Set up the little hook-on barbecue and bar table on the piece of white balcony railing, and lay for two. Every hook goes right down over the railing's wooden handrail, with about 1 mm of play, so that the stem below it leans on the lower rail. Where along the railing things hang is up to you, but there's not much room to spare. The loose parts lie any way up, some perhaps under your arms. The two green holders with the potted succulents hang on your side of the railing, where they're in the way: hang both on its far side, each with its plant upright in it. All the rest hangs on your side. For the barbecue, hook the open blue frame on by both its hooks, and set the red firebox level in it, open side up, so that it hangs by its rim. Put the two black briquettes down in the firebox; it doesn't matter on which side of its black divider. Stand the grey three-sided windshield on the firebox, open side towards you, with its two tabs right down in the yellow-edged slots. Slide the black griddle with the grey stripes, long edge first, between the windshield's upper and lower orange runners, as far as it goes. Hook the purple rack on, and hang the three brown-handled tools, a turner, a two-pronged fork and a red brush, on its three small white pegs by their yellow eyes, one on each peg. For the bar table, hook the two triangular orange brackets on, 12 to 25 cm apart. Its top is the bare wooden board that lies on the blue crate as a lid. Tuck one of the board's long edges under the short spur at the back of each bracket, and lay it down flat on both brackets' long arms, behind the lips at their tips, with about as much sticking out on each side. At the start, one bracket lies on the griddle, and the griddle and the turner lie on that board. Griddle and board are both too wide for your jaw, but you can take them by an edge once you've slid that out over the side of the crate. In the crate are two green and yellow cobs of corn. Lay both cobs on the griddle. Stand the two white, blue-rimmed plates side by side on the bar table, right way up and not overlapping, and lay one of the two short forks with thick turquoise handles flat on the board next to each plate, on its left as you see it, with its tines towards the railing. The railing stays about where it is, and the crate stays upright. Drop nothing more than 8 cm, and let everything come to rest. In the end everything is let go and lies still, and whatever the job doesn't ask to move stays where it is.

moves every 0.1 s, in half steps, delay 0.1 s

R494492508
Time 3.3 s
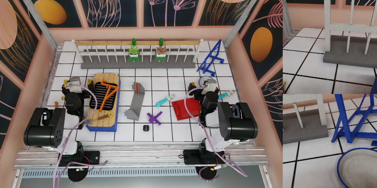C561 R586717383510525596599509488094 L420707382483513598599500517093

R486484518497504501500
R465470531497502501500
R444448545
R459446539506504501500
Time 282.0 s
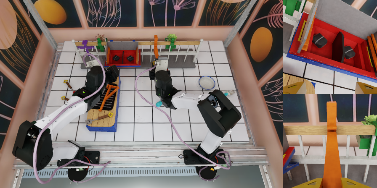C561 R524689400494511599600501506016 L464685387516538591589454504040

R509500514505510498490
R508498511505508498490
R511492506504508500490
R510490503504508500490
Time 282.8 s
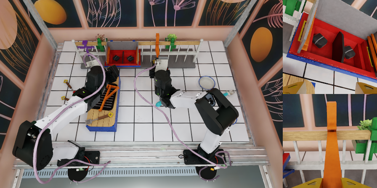C561 R525688402498507600600501502016 L464685387516538591589454504040

R498506499
R498504499
R498504499
R498504499
R498504499
R498504499
hold
R498504499
R498504499
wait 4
R500510500
R501518503
R501524503
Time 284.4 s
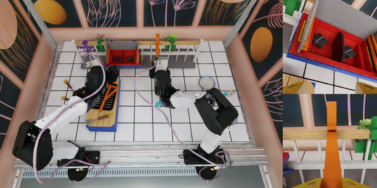C561 R525689402499508600600501501016 L464685387516538591589454504040

R503522504503500499490
R504516502
R506514501
R507514499
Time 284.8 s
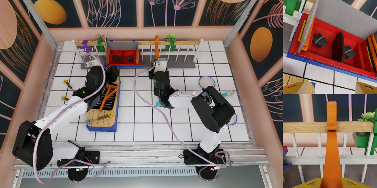C561 R524693403499508600600500501016 L464685387516538591589454504040

R509518500
R508516498
R507514495
R507512495
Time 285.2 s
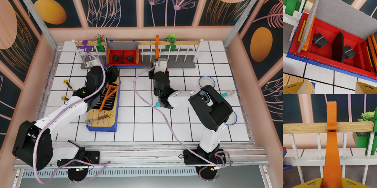C561 R524694403499507600600501501016 L464685387516538591589454504040

R507512495
R507512495
R505510496
R502504496
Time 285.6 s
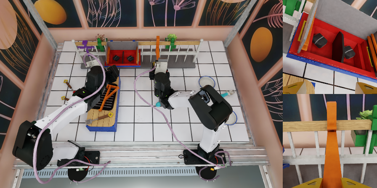C561 R525695403500507600600501500016 L464685387516538591589454504040

hold
hold
hold
hold
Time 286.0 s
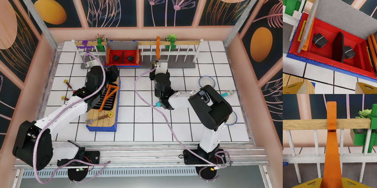C561 R526695403500507600600500500016 L464685387516538591589454504040

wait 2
R500504500
R500508500
R499518502
R499528502
R499534502
R500528500498500499490
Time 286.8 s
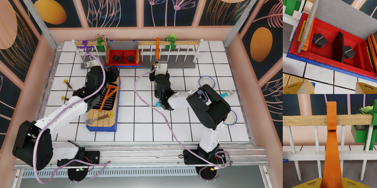C561 R525698403499507600600500501016 L464685387516538591589454504040

R500518500
R500510500
R499512497499500502490
R498516495495500502490
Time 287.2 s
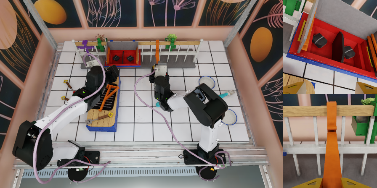C561 R525701403499507600600499501016 L464685387516538591589454504040

R500520491493500501490
R500520491493500501490
R502520492493500501490
R503520495493500501490
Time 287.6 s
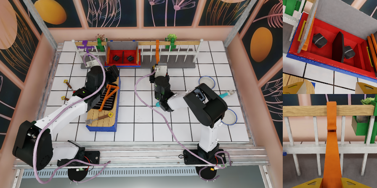C561 R526701403499507600600500501016 L464685387516538591589454504040

R503520495493502501490
R504520493494502499490
R504520493494502499490
R503520495494500499490
R503518495494502499490
R500510496496500500490
R500500500500500500490
R500500500500500500534
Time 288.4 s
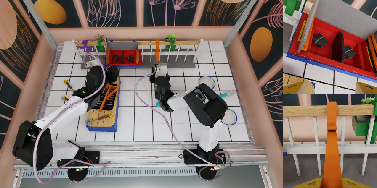C561 R526701403498507600600500502016 L464685387516538591589454504040

R498502499500500500534
R500500500500500500523
hold
R497496501
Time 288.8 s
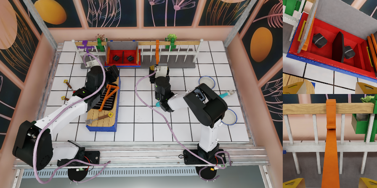C561 R526702402498508600600500502048 L464685387516538591589454504040

R499496502
R499496502
R497496501
R497496501
R497496501
R497496501
R497496501
R497496501
R497496501
R497496501
R497496501
R497496501
R497496501
R497496501
R497496501
R499496502
R497496501
R499496502
R499496502
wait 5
R500504491498500499500 L500498504494502494531
R501508480497502496500 L501498507487502491531
